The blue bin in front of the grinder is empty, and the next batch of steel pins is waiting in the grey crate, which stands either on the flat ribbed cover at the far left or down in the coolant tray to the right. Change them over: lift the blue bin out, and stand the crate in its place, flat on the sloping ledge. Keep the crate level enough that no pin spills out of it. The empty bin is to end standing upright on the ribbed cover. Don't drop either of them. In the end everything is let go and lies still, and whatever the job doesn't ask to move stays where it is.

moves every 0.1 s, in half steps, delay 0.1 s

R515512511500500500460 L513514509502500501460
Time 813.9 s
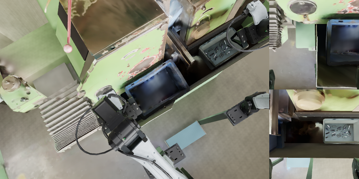C574 R591673354473588540584501554098 L467675277478589539585499552098

R529524521500500500460 L524528518503500500460
R543534533499498502475 L540542526504500501474
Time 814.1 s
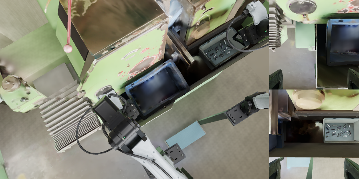C574 R593675355474588539585502553059 L468678279479590539586498551059

R550538541500494503493 L547544527508498503493
R544536539500492503500 L545540523508496503500
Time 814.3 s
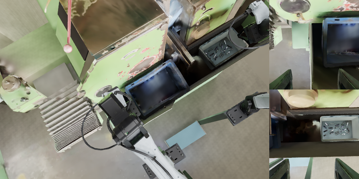C574 R597677358475588539586502551054 L471682281480589540587498549054

R542540538500490503500 L539546518506492502500
R542540540502488501500 L532554521506492502500
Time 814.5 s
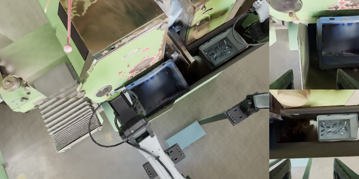C574 R601681361475589538586503550053 L475686284480589542587497549053

R544540539502488501500 L529556518504492501500
R545542540502488501500 L522562514504492501500
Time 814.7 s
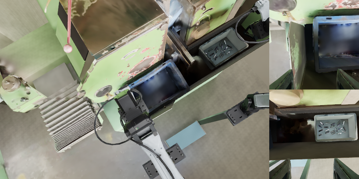C574 R606685364475589538586503550053 L478692286480588542587497549053

R548542542502490504500 L516566512503494502500
R546540543502490504500 L514564508503494502500
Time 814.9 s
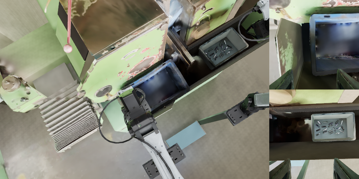C574 R610688368475589537586504551053 L480698288479588543587496549053

R546542543502490504500 L508564506
R547542544502490504500 L502564504503496502500
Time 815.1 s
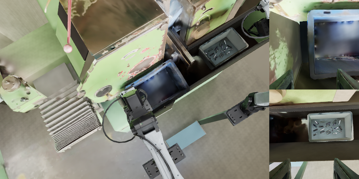C574 R615692371474589537586504550053 L481705288479588542587497550053

R547540541503490502500 L499562502
R547542541503490502500 L500552500
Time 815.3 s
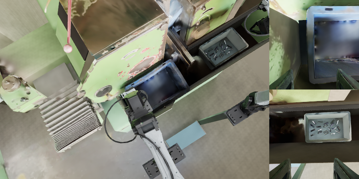C574 R619696374474590536586505551053 L481712289479588543586496551053

R548542542503492502500 L499540502
R550540541502492504500 L500532503
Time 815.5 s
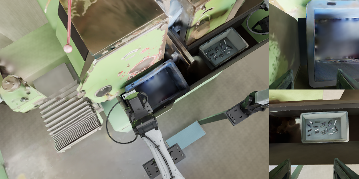C574 R624700378473590535586505551053 L481717289479588543586496551053

R550540543502492504500 L500518503
R553534550506492502500 L499508502
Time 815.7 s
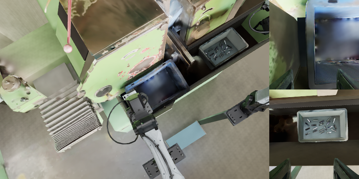C574 R628705380473590533586508551053 L481719289478588543586496551053

R554522556510492500500 L499502504
R555520557510492500500
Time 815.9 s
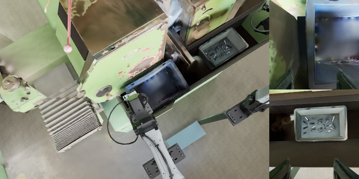C574 R632710383472591531586509551053 L481720289478588543586496551053

R557524558510494500500
R555526557510494500500
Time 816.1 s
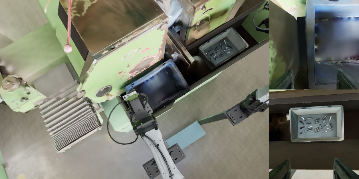C574 R638714387472591531585509551053 L481720289478588543586496551053

R552532555509494501500
R551534556510494503500
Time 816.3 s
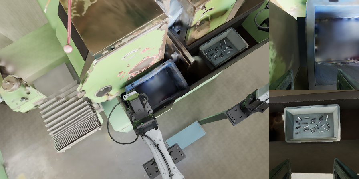C574 R642719390472591530585510551053 L481720289478587543586497551053

R548534554512494501500
R544542552510494500500
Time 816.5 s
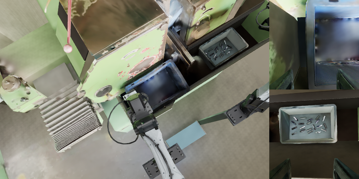C574 R645722393471591530585510551053 L481720289478587543586497551053

R541546552510494500500
R538546550509496501500
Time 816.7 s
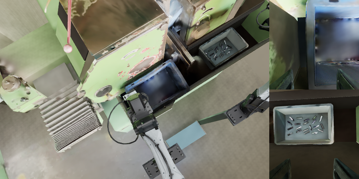C574 R648727396471591530585510552053 L481720289477587543586497551053

R533552546509496501500
R532556545509496501500
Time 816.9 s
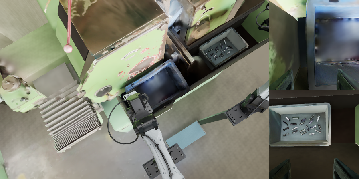C574 R650733399471591530585510552053 L481720289477587543586497551053

R527554544509496501500
R522560541507496500500
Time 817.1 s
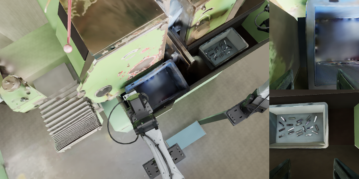C574 R653741402471591529585510552053 L481720289477587543586497551053

R520562541509498501500
R518560537509498501500
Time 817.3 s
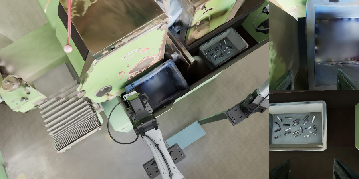C574 R654747404471591530585510552053 L481720289477587543586497551053

R511566533506498502500
R507568532506498502500
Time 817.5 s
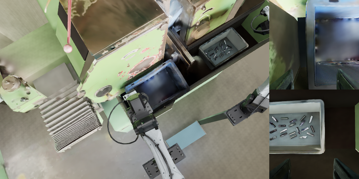C574 R654752405471591530585510552053 L481720289477587543586497551053

R504566532506498502500
R498562530506498502500
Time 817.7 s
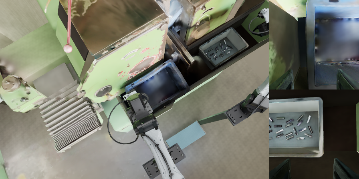C574 R655758406471591530585510552053 L481720289477587543586497551053

R496554529506498502500
R497546528506498502500
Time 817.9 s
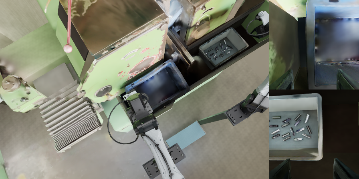C574 R655766407471591530585510552053 L481720289477587543586497551053

R494538525506498502500
R493526527507498500500
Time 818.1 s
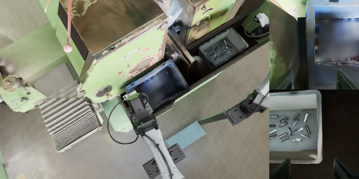C574 R655769407471591530585510552053 L481720289477587543586497551053

R491518526507498500500
R490516525506498502500
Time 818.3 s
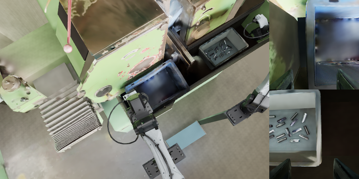C574 R655771408471591530585509552053 L481720289477587543586497551053

R491518523
R492518521
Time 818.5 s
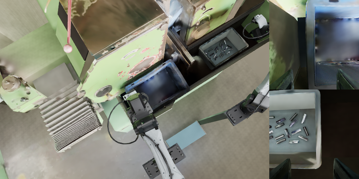C574 R655773408471591530585510552053 L481720289477587543586497551053

R492514524506498502500
R493510527507498500500
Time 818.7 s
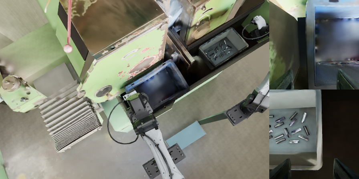C574 R655775408471591530585510552053 L481720289477587543586497551053

R493508527507498500500
R492504524507498500500
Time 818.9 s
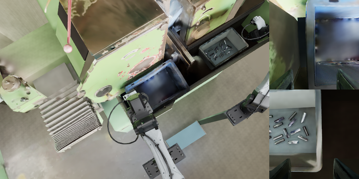C574 R655776408471591530585510552053 L481720289477587543586497551053

R494500523506498502500
R495498521506498502500
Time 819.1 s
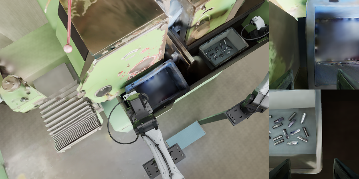C574 R654777409471591530585510552053 L481720289477587543586497551053

R495498521506498502500
R493496520506498502500
R493496520506498502500
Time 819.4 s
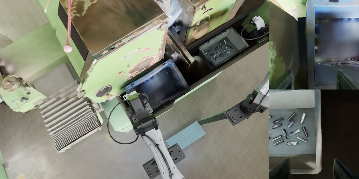C574 R655777409471591530585509552053 L481720289477587543586497551053

R493496517
R495498511
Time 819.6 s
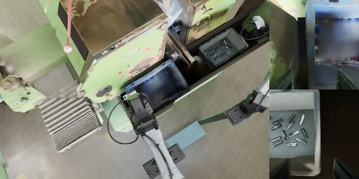C574 R654777410471591531585509553053 L481720289477587543586497551053

R498498506
hold
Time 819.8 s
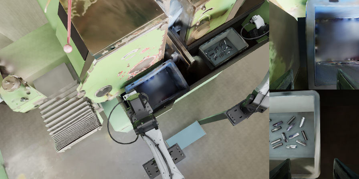C574 R654777411470590532584509553053 L481720289477587543586497551053

hold
hold
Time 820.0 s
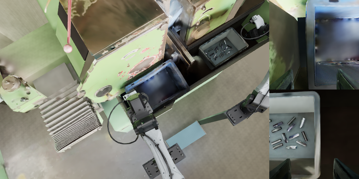C574 R654776411470590532584509553053 L481720289477587543586497551053

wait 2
R499516504 L499514504
R499532509498500499500 L499530509
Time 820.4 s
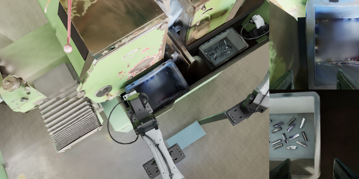C574 R654777412470590533584509553053 L481720289477587544586497551053

R495560511495500496500 L498556513
R491578513494500495500 L496574516498498499500
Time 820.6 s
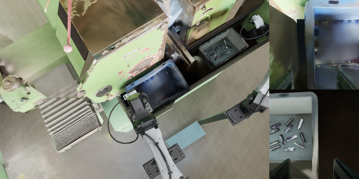C574 R654779413470590533584508553053 L480723291477586545586497551053

R493562510494500495500 L496558509
R496562509494500495500 L496560509
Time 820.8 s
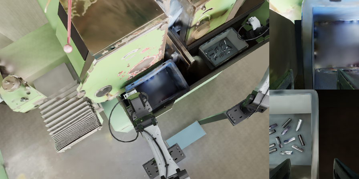C574 R652786414470590531584509554053 L480729293477586545586497551053

R498562516496502495500 L490560520
R495568521497502493500 L488570521
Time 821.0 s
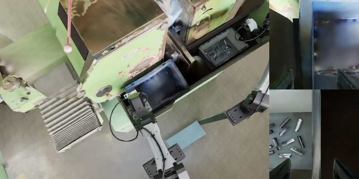C574 R652792416470590531584509554053 L479734296477586546586496551053

R487572515495502494500 L488570516494498498500
R486562512496502495500 L488556516
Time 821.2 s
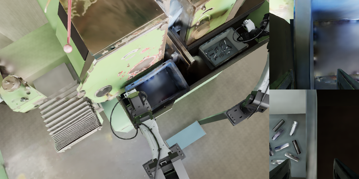C574 R650798417470591530584510554053 L478741297477586545586496551053

R491550513 L487546515
R501528508 L491528506
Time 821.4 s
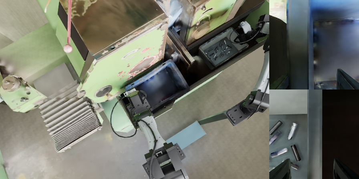C574 R648803419470591530584510554053 L477745299477587545586496551053

R505512504 L493514500
R509502501 L494502498
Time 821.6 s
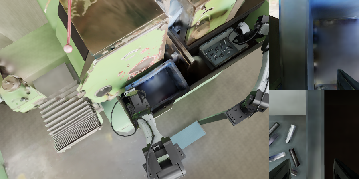C574 R648805419470591530584510554053 L477746300478587544586496551053

R509500501 L494500498
R507500500496500495460 L494502498499496502460
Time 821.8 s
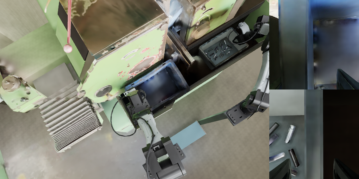C574 R648804419470591530584510553053 L477746300478587544586496551053

R506502499496500495460 L494502498499496502460
R505502496498500496469 L494502498499498502469
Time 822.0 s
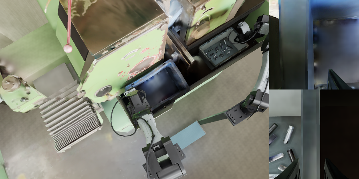C574 R649804420471591531584509553022 L477746299477587544586497551024

R500506493497500498487 L497500500500500500485
R502506494497500498488 L500500500500500500486
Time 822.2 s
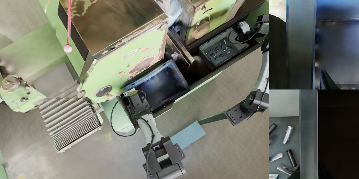C574 R649804420471591530584509553012 L477746299477587543585497552015

R502506494497500498488 L500500500500500500486
R502506494497500498488
R499488494494500501490 L496488505496500495490
R499472494492500504490 L496476509490502490490
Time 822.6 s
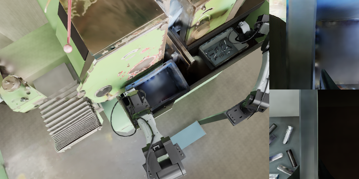C574 R649804420472591530584509553012 L477746299477587543585497552015

R498450499491500506490 L493458517488502486490
R495430506494500508490 L488446523489504485490
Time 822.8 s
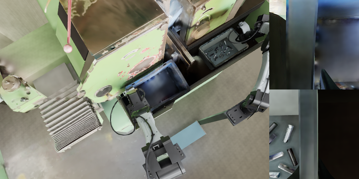C574 R649804418473593525584510553012 L477745299481591537585496553015

R495410511502502514490 L488420523493504485490
R492390514510502517490 L491400523497506488490
